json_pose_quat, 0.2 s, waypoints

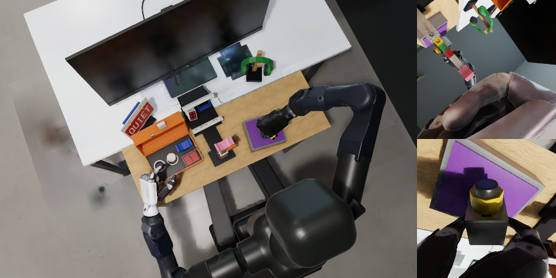R 358 -177 98, 26 11 -96, -34 94 1, 45, tips 17 86 173, 17 147 187, 0 92 117, -19 97 120, -36 104 117. L 352 240 243, 36 -93 -2, 74 27 62, 50, tips -5 86 166, -4 153 177, 10 97 113, 24 100 112, 41 104 109. Camera 177 167 1456, 18 -8 -98, -44 -90 0
{"right": {"position": [0.358, -0.177, 0.098], "rotation": [0.140, -0.170, 0.975, 0.032], "gripper": 0.045, "thumb": [0.017, 0.086, 0.173], "index": [0.017, 0.147, 0.187], "middle": [0.000, 0.092, 0.117], "ring": [-0.019, 0.097, 0.120], "little": [-0.036, 0.104, 0.117]}, "left": {"position": [0.352, 0.240, 0.243], "rotation": [0.674, 0.576, 0.423, -0.186], "gripper": 0.050, "thumb": [-0.005, 0.086, 0.166], "index": [-0.004, 0.153, 0.177], "middle": [0.010, 0.097, 0.113], "ring": [0.024, 0.100, 0.112], "little": [0.041, 0.104, 0.109]}}

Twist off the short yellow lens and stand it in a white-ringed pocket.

{"right": {"position": [0.372, -0.160, 0.149], "rotation": [0.124, -0.104, 0.984, 0.076], "gripper": 0.000}, "left": {"position": [0.375, 0.197, 0.276], "rotation": [0.639, 0.652, 0.372, -0.170], "gripper": 0.057, "index": [-0.004, 0.152, 0.177]}}
